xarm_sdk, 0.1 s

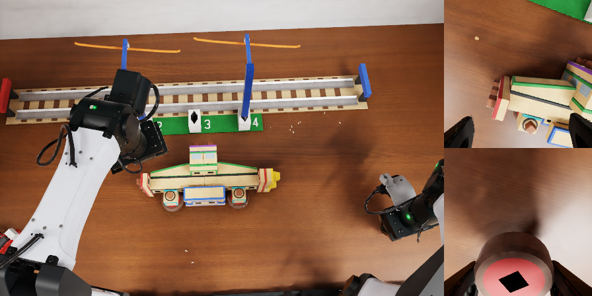R 165 -380 37, -2 2 -100, 25 -97 -3, 51. L 315 182 175, 17 0 -99, 34 -94 5, 70. Camera 29 22 899, 37 -1 -93, -4 -100 0
right.set_servo_cartesian([165.5, -379.6, 36.5, -178.4, 0.8, 14.6])
right.set_gripper_position(462)
left.set_servo_cartesian([315.1, 181.8, 174.8, 176.8, -9.1, 20.2])
left.set_gripper_position(639)

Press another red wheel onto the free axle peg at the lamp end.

right.set_servo_cartesian([190.8, -381.3, 69.8, -179.8, -0.5, 16.3])
right.set_gripper_position(86)
left.set_servo_cartesian([315.1, 181.7, 174.8, 176.8, -9.1, 20.1])
left.set_gripper_position(634)
